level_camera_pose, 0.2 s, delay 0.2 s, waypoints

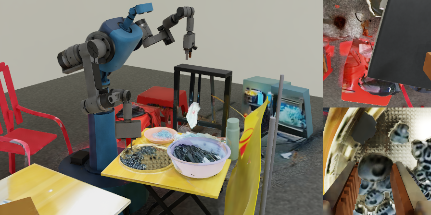R -177 855 1706, 0 100 -5, 99 0 14, 21. L 178 485 2307, -2 100 0, -34 -1 -94, 68. Camera 895, 0 34 94, 100 0 0
R456714677500600495599500514021 L544621827498600500466499406068

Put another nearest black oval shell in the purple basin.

R456714676500600495599501513018 L544621827497600500466499406068
